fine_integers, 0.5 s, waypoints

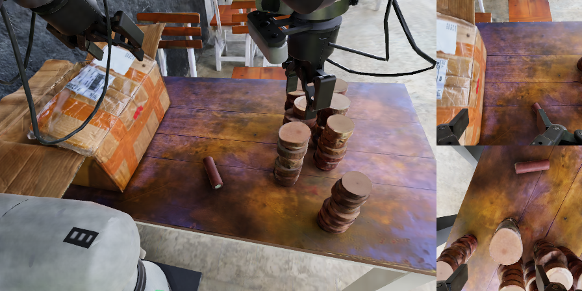R 365 -14 280, 0 0 -100, 90 43 0, 85. L 350 339 385, 47 -1 -88, 0 -100 2, 88. Camera -38 25 617, 61 23 -76, 22 -97 -11
36540,-1393,28036,-16813,-26515,66,8463,34999,33944,38531,30336,125,7528,8780

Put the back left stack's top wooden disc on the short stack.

36414,-1549,27950,-16917,-26475,16,8426,35000,33945,38533,30336,124,7530,8780
